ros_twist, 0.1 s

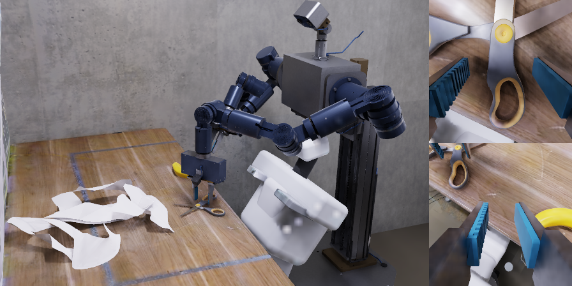R 429 -38 136, 54 34 -77, 53 -85 -1, 23. L 523 145 26, 2 1 -100, 58 -81 0, 56. Camera 1039 1677 825, -32 -88 -34, -94 34 0

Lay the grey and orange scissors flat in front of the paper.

right_twist: {linear: {x: 0.000, y: 0.000, z: 0.000}, angular: {x: 0.00, y: 0.00, z: 0.00}}
right_gripper: {position: 0.022}
left_twist: {linear: {x: -0.034, y: 0.109, z: 0.145}, angular: {x: 0.00, y: 0.00, z: 0.00}}
left_gripper: {position: 0.055}
